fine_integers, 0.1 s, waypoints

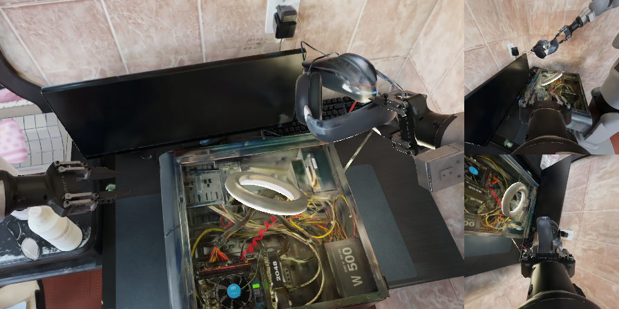R 441 -236 480, 75 11 -65, 62 20 76, 47. L 419 227 399, 23 -81 -54, -97 -25 -2, 39. Camera 103 76 984, 50 -9 -86, -17 -99 0
44066,-23553,47973,14805,19124,8026,4707,41883,22671,39926,18500,-14464,10306,3889

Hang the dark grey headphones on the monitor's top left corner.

45629,-17486,49653,12191,20600,8700,236,42425,18217,43648,18477,-14569,10262,3778
